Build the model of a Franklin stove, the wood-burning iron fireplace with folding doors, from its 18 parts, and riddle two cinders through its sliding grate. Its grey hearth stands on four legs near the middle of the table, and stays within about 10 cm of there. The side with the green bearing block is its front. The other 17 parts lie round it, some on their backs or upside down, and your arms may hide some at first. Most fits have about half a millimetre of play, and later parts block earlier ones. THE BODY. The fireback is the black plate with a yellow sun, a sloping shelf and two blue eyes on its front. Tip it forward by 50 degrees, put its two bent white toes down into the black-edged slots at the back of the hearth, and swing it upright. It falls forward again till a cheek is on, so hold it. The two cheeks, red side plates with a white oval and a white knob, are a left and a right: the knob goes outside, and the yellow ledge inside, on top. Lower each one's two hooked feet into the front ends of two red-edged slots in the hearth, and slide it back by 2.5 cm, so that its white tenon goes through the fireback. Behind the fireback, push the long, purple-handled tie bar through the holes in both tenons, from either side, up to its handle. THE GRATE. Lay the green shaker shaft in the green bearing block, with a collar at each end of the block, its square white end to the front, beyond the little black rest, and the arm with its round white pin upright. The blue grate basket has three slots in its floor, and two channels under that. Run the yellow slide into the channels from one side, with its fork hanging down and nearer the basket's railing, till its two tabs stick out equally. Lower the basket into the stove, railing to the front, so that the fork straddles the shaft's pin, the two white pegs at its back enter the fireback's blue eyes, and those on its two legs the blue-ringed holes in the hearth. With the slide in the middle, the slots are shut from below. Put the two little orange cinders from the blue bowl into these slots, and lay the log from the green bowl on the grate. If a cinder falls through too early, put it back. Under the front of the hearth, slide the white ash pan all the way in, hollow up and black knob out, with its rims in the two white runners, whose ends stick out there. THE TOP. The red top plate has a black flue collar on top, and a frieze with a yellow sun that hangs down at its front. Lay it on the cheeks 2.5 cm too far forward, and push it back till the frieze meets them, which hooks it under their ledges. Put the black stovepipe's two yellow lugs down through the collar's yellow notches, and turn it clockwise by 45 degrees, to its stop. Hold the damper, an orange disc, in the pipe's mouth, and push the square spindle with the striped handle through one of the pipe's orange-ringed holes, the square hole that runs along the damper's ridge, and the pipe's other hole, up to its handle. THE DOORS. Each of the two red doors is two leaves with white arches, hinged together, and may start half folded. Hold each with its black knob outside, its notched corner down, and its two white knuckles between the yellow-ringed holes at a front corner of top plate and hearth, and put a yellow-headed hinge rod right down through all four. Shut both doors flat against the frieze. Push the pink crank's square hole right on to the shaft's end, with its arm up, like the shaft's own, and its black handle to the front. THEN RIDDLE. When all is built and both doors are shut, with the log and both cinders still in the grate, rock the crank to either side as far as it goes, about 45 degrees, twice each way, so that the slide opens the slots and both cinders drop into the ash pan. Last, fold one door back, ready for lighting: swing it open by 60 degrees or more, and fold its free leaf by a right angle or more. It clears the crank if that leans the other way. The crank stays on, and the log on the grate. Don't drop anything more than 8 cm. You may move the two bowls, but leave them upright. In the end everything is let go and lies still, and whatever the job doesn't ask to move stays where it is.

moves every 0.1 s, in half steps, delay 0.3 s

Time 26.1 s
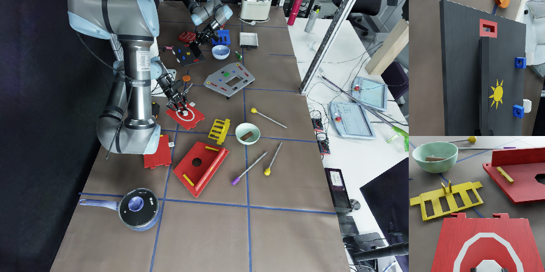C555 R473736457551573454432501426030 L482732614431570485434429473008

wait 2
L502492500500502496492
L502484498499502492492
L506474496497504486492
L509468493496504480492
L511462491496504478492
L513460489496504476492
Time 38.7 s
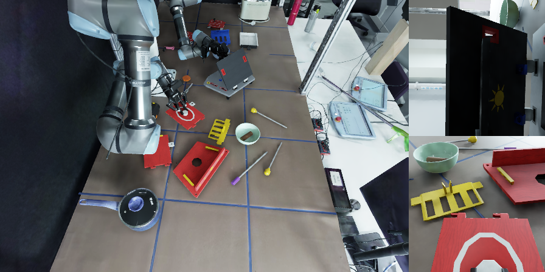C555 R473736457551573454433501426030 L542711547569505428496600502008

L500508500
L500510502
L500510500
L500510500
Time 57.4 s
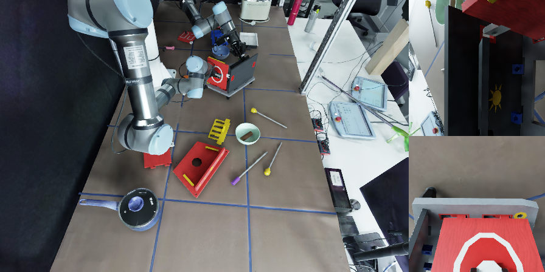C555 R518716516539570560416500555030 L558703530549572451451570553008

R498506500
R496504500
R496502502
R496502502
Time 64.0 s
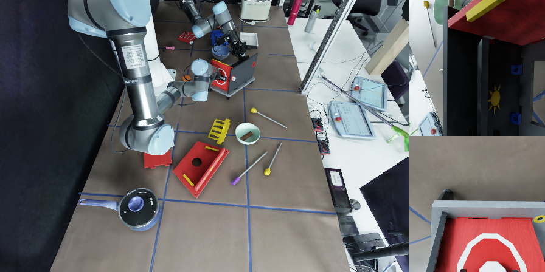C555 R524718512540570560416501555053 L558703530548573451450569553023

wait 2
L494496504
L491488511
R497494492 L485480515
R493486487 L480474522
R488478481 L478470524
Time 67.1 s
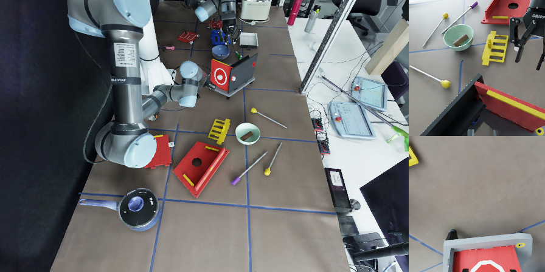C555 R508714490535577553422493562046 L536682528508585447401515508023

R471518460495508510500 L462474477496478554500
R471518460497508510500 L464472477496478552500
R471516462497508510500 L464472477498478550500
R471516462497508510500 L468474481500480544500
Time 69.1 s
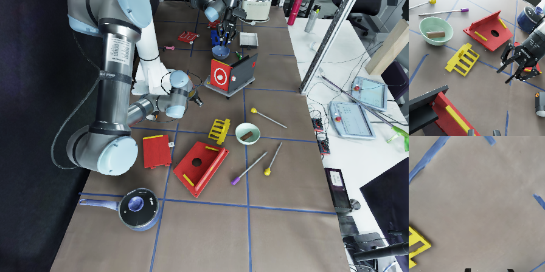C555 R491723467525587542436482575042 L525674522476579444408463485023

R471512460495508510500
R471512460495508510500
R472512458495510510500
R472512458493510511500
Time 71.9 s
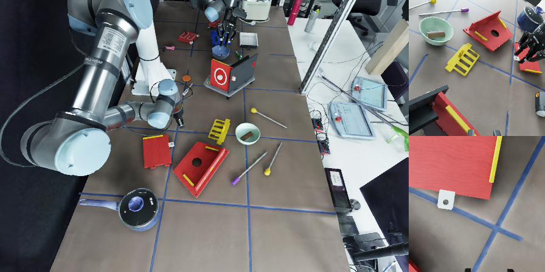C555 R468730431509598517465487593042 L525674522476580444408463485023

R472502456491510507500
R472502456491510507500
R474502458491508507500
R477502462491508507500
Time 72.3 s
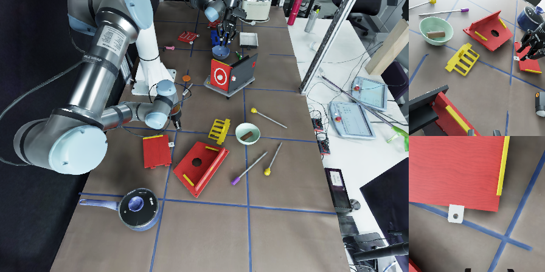C555 R465730426507599512469491595042 L525674522476580444408463485023

R479502464491508507500
R479500468491508507500
R484500473492506505500
R484502475494506504500
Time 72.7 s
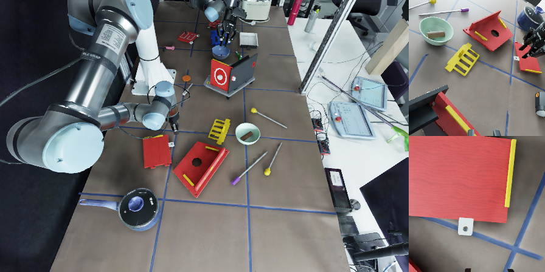C555 R462730421504600508472493596042 L525674522476580444408463485023

R486502477494504504500
R486504479494504502500
R486504481496504502500
R489502483496504502500
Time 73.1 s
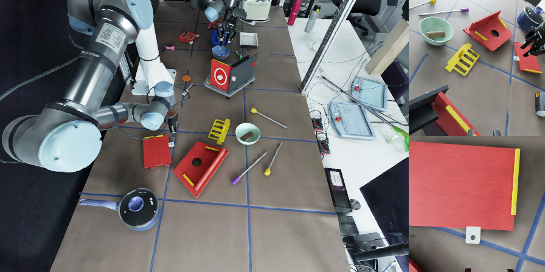C555 R460730418502600505475496597042 L525674522476580444408463485023

R491504485
R491504487496504502500
R493506489
R493506489
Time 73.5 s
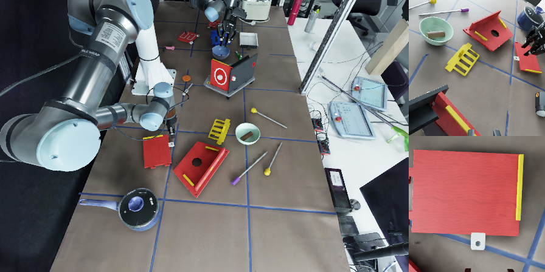C555 R459731416501600503477497597042 L525674522476580444408463485023

R493508489
R495508488
R495508488498502502500
R495508488
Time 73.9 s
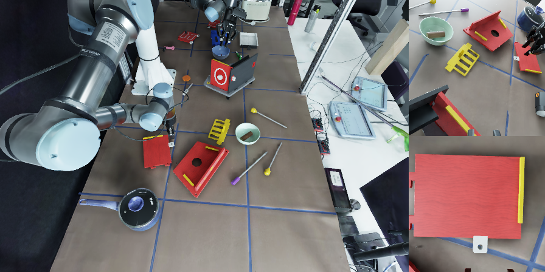C555 R458731415501600502478498598042 L525674522476580444408463485023

R495506490
R497506492
R497506492498502500500
R498508494
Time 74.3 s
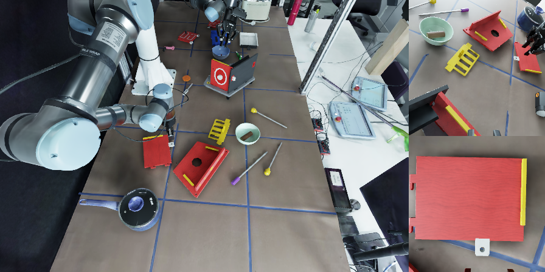C555 R457732414500600502479498598042 L525674522476580444408463485023

R498508494
R498510494
R498510494
R500510494
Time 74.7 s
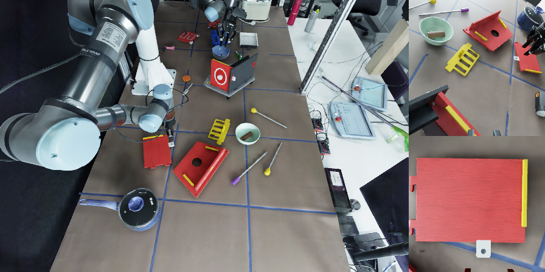C555 R457732413500600501479499598042 L525674522476580444408463485023

R500510494
R500508496
R500506498
hold
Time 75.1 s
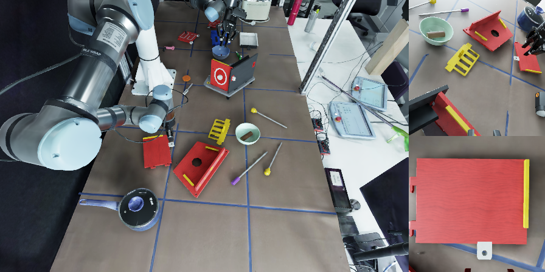C555 R457733413500600501480499598042 L525674522476580444408463485023

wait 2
R500514500
R500526500
R498536500
R498536500
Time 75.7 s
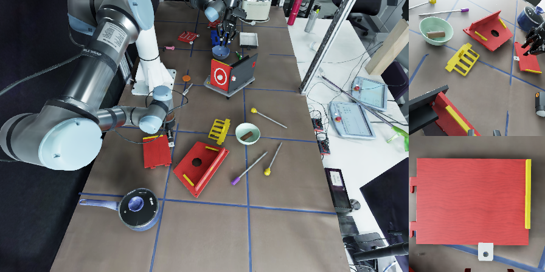C555 R457734412500600501480499598042 L525674522476580444408463485023

R498540500
R498542500
R500546500
R500548500
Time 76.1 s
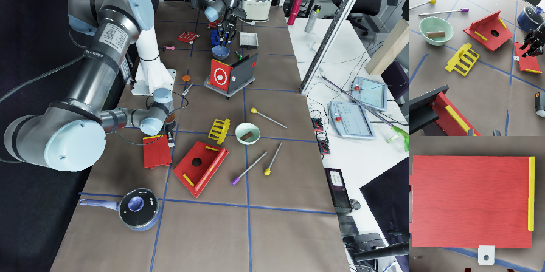C555 R456737412500600501480499598042 L525674522476580444408463485023

R500548500
R500548500
R500546500
R500544500
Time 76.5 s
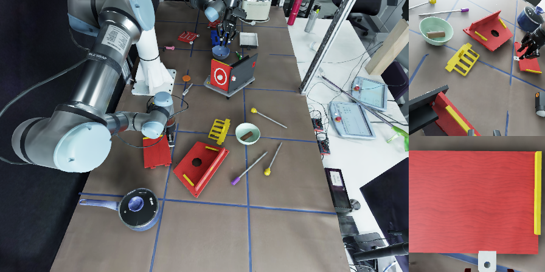C555 R456743412500600501480499598042 L525674522476580444408463485023

R500538500
R500534500
R500524500
R500516500
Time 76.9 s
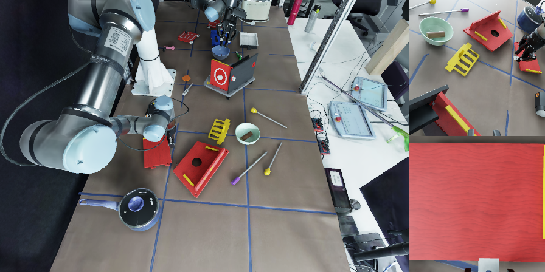C555 R456748412500600501480499598042 L525674522476580444408463485023

R500508500500502500460
R500504500500502500460
R500502500500502500460
hold
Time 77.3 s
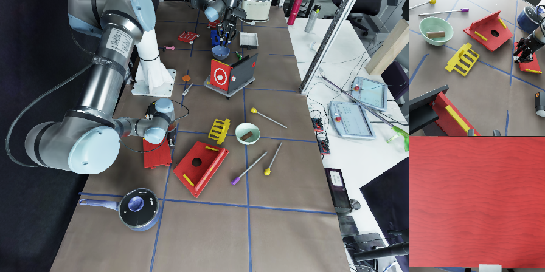C555 R456752412500600501480499598042 L525674522476580444408463485023

R500498500500500500470
R498498500500500500476
R498498500500500500476
R498498500500500500476
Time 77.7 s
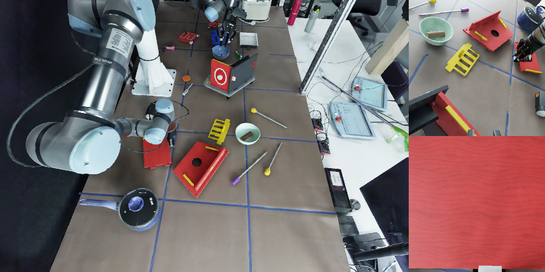C555 R456752412500600501480499598025 L525674522476580444408463485023

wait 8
R502492500
R502484500
R502472500
R500464498
R500458498
R500454498
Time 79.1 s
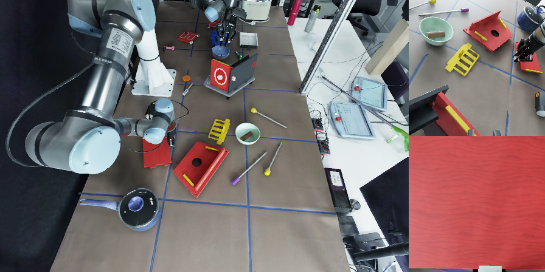C555 R456751413500600501480499598025 L525674522476580444408463485023

R500452498
R500450498
R500450498
R500456500
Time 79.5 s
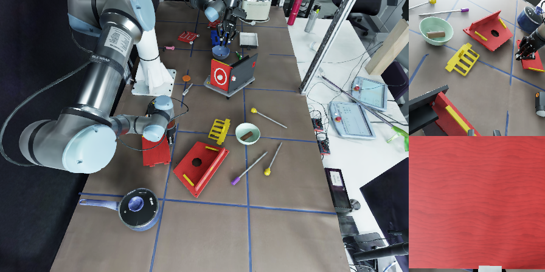C555 R456747413500600501480499598025 L525674522476580444408463485023

R500464500
R500474500
R500484498
R500492498
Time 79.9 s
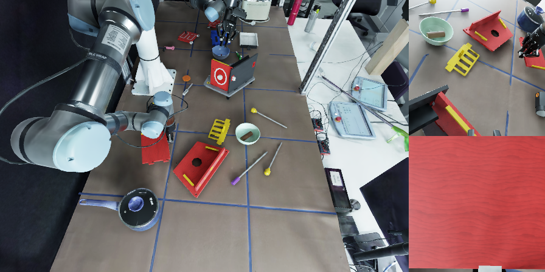C555 R456741413500600501480499598025 L525674522476580444408463485023

R500496498
hold
hold
hold
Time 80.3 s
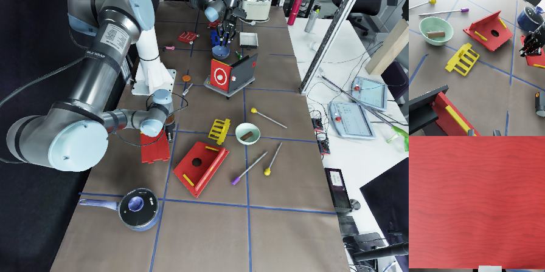C555 R456739413500600501480499598025 L525674522476580444408463485023

R502494500500486498490 L495504492500500502500
R502490502502474498490 L491508487502498504500
R506486503503460494490 L484512477503496508500
R508484505505448492490 L479514470505494510500
R511484507505442490490 L477516464505494512500
R511486509503438488490 L475516462505492514500
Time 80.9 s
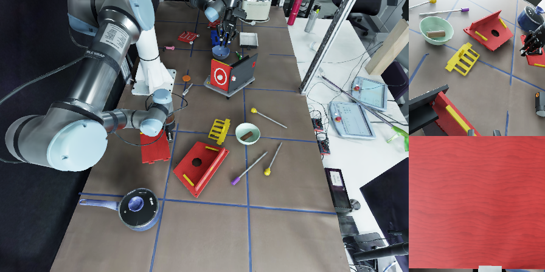C555 R456738412500600501476499597025 L524674521476580444409462485023

R513488511503436486490 L473516462505492516500
R513488513501436486490 L473518462505490516500
R513490513499436484490 L473518462507490517500
R515492515497436482490 L471516460507490517500
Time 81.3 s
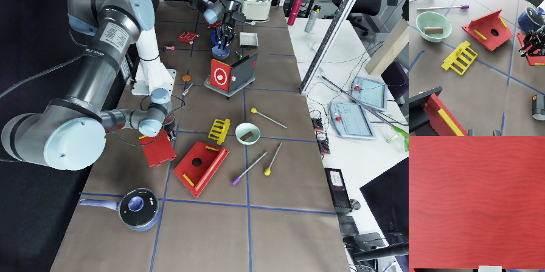C555 R457736413504600503455499589025 L522676518474579445411458482023

R515494515494436480490 L471516460507490517500
R515494517494436480490 L471516460507488517500
R517494517492438479490 L471516460508488519505
R518494519490438479490 L471516462510486519505
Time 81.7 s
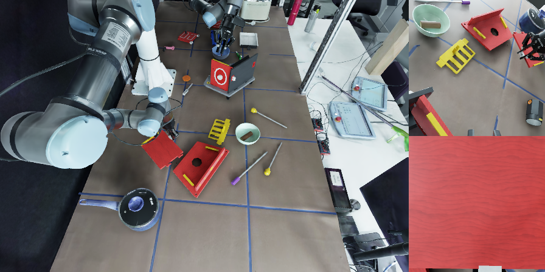C555 R459735414509599505433503574025 L519678513471579446415453477023

R518496519490438479490 L471516460510486519505
R518496521488438479490 L471516462512486519505
R516496521486438479490 L471518462512484521500
R516496521486438477490 L471518462514484521500
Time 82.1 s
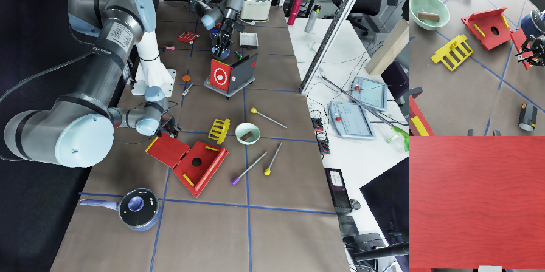C555 R461734416517598505416512554025 L516680509468579447420448471025

R516496521484440477490 L471516462514484521500
R518496521482440477490 L471516462516484521500
R518496523482440477490 L471516460514486521500
R518496525480440478490 L471516460514486521500
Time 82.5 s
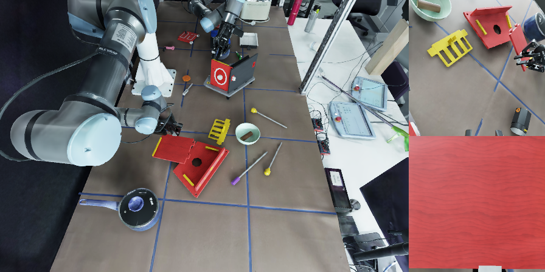C555 R463733418524597505407522530025 L513683505465578449427443463028

R518496525480440478490 L471516460514486521500
R518496527480440478490 L471516460514486521500
R518498529480440478490 L471516462512488521500
R518498529480440480490 L471516462510488521500
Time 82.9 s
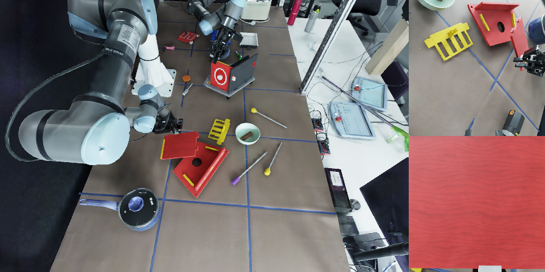C555 R465733421532595505405532504025 L509685500461578451434440455028

R518498529478440480490 L471516462510490519500
R518498529478442480490 L471516460508490519500
R518498527478442480490 L473516460508492519500
R518498529478442480490 L473516460508492519500
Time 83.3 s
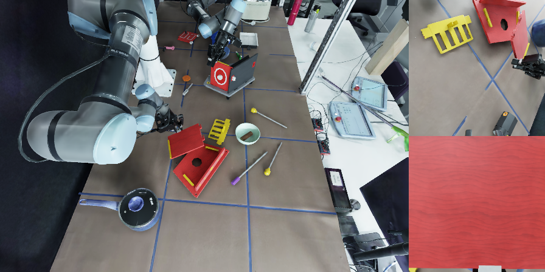C555 R468732424539592506411540478025 L506687496457577453442437448028

R518498529478440480490 L473516462508492519500
R518498529478440480490 L471516462508490521500
R518498529478440482490 L473516468508490519500
R518498529478440482490 L476516472507492517500
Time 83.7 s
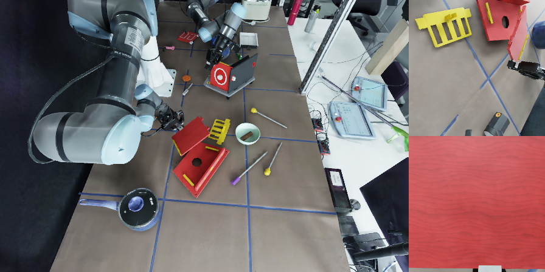C555 R470732426545589508421543456025 L504689492453576454449435444028

R519496531478440482490 L482512479505494512500
R519496531478440482490 L489506487503496508500
R521496530478440482490 L493502491
R521496530478440482490 L496500494
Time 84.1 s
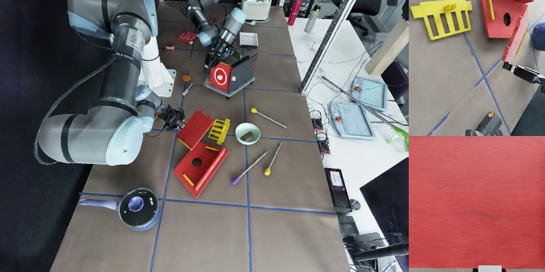C555 R472731430550586512441544432025 L501691488449573455457433440028

R523496530479438484490 L496498496
R523496530481438484490 L496498496
R523496530481438484490 L496498496
R522496528481438484490 L498498498
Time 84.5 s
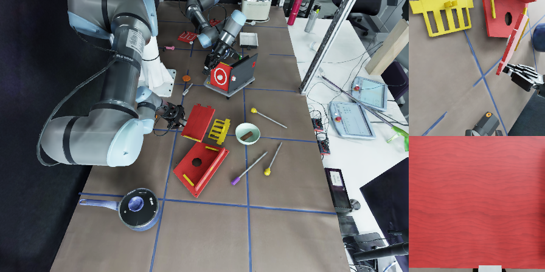C555 R475731433552583517464540416025 L500692487448572455460432438028

R522496528483438483490
R522494528483438483490
R523494530483438483490
R523494530483438483490
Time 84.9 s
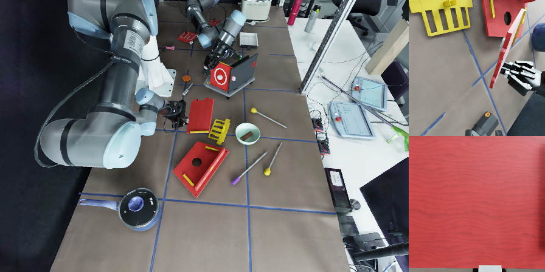C555 R477730437553582524489534407025 L499692487448572454460432439028

R523494530484438481490
R524494528484438481490
R524494528484438481490
R524494528486438479490
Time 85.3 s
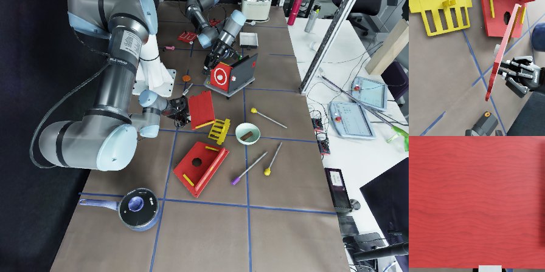C555 R480729440551580531516527405025 L499692487447572454460432439028

R524494528486440479490
R524492528486440477490
R524492528486440475490
R526492528486440475490
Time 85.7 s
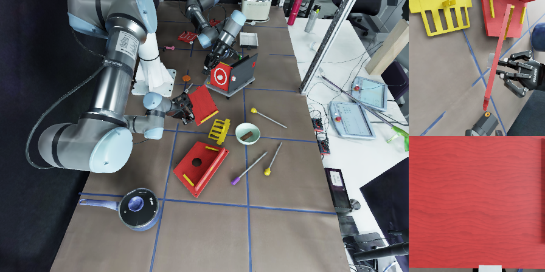C555 R483728443548579539542518411025 L499692487447572454460432439028

R526492528486440473490
R526492528488442473490
R526492528488442471490
R526492526487444469490
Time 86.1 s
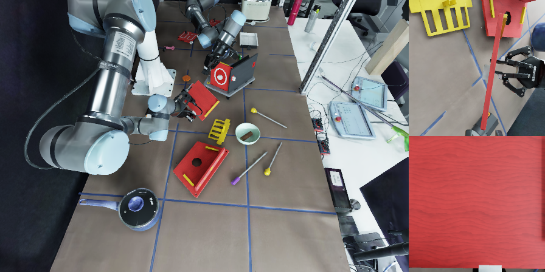C555 R486727447545577546564508424025 L499692487447572454460432439028

R522494520490456475490
R520494520490460475490
R518494519492464477490
R518496519492466477490
